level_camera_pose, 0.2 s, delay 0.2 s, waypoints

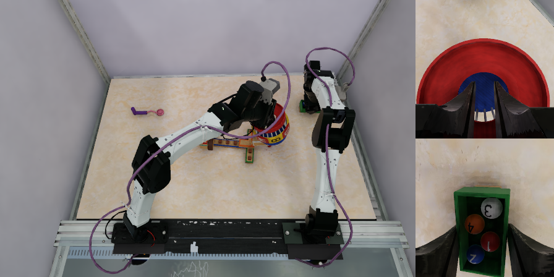R 436 931 692, 51 85 15, -6 21 -98, 56. L 195 745 506, 75 50 44, 62 -29 -73, 22. Camera 959, -3 87 50, 100 4 0
R609733423551585515494521402056 L549686376575550544562471427022

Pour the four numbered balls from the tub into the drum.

R609732424551585515494521403038 L549686377575550544562471427022
